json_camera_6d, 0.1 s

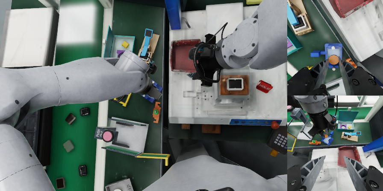R 141 -89 678, -39 6 92, 11 -99 11, 48. L 13 -18 821, 21 14 97, 78 57 -26, 26. Camera 829, -21 -13 -97
{"right": {"position": [0.141, -0.089, 0.678], "rotation": [-0.915, -0.148, -0.375, 0.115, -0.987, 0.111], "gripper": 0.048}, "left": {"position": [0.013, -0.018, 0.821], "rotation": [0.582, -0.813, -0.010, 0.784, 0.565, -0.257], "gripper": 0.026}}

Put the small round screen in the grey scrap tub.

{"right": {"position": [0.141, -0.089, 0.678], "rotation": [-0.915, -0.148, -0.375, 0.115, -0.987, 0.110], "gripper": 0.049}, "left": {"position": [-0.008, -0.025, 0.781], "rotation": [0.608, -0.794, -0.022, 0.765, 0.593, -0.250], "gripper": 0.000}}
